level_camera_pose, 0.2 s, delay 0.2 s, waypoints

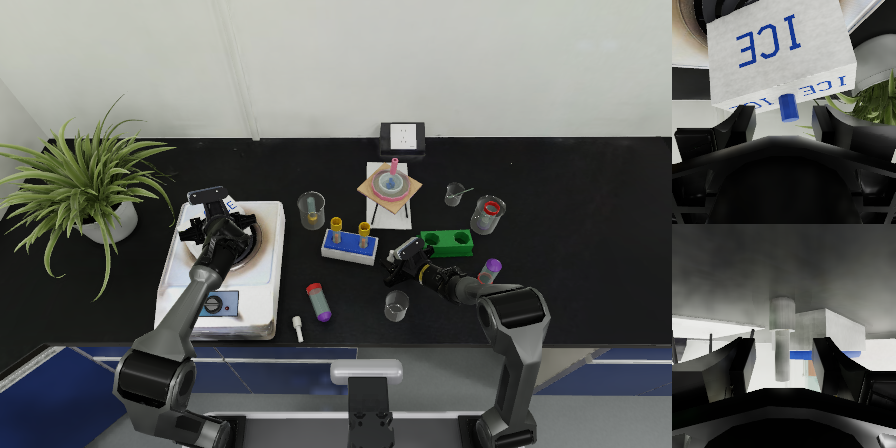R 137 954 555, -54 51 67, -78 0 -63, 46. L -295 758 537, -40 66 64, -90 -17 -39, 49. Camera 998, -1 82 57, 100 2 0
R534739389446551567422500437046 L426690384460566564410483461049

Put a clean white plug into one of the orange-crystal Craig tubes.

R533736390445549568422501437001 L431694379462568563409459490050
